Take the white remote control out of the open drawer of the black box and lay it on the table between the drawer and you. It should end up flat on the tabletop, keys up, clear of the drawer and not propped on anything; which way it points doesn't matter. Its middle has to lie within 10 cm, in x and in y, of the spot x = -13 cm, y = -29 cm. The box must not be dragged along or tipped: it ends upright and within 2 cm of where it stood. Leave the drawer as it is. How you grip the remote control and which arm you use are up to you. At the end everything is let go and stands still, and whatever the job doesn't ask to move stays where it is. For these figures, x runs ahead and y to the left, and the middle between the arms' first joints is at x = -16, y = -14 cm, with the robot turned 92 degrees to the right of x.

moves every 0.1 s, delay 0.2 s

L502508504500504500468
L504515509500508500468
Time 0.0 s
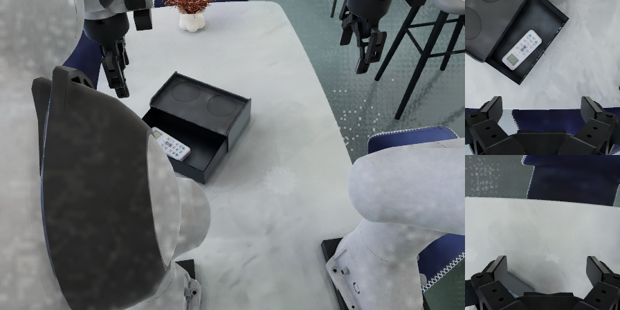C554 R562627404501600500519500402085e581542287 L448626387501600501517500401085e467541270

L507530516500514500470
L508537520500519500479
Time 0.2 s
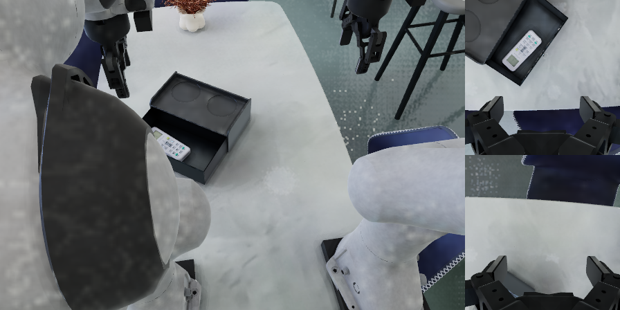C554 R562627404501600500519500402085e581542287 L449629388501600500511500401074e466540272

L509547522500523500487
L509552523500526500500
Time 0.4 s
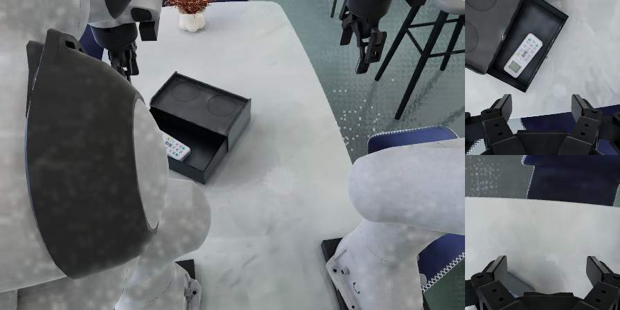C554 R562627404501600500519500402085e581542287 L451637392501600500496500400056e464538278

L508556522500526500500
L507555520501526500500
